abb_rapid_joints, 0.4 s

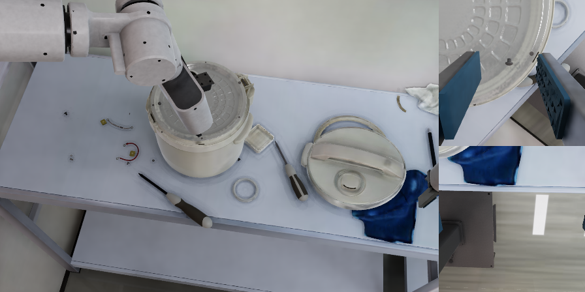R joints -48 58 79 -101 47 131 20, 417 -412 211, 3 2 -100, 3 -100 -2, 94. L joints -32 106 -152 67 49 64 -19, 499 62 239, 11 -13 -98, -77 -64 0, 37. Camera 65 -57 983, 46 7 -88, 16 -99 0
T_ROB_R: MoveAbsJ [-48.3,57.7,78.5,-100.8,46.6,130.9,20.3], vmax, fine, tool0;
T_ROB_R: g_MoveTo 94.0;
T_ROB_L: MoveAbsJ [-31.7,105.8,-151.7,66.8,48.6,63.6,-18.9], vmax, fine, tool0;
T_ROB_L: g_MoveTo 37.2;

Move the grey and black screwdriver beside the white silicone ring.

T_ROB_R: MoveAbsJ [-48.0,57.9,78.4,-100.7,46.5,131.1,20.4], vmax, fine, tool0;
T_ROB_L: MoveAbsJ [-33.1,107.7,-154.3,78.2,58.4,62.9,-7.6], vmax, fine, tool0;
T_ROB_L: g_MoveTo 38.2;
